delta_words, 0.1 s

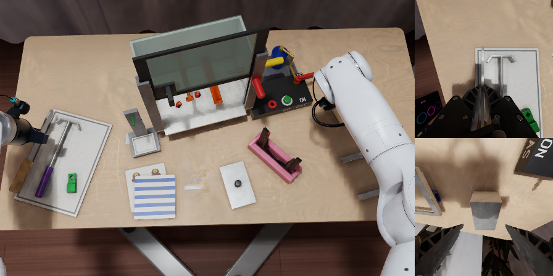R 393 901 414, 45 87 21, -41 -1 91, 81. L -452 938 322, 8 97 24, 96 -1 -28, 5. Camera 990, 0 95 32, 100 0 0

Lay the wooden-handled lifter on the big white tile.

R right 0 tipaway 0 open 1 L right 0 close 5
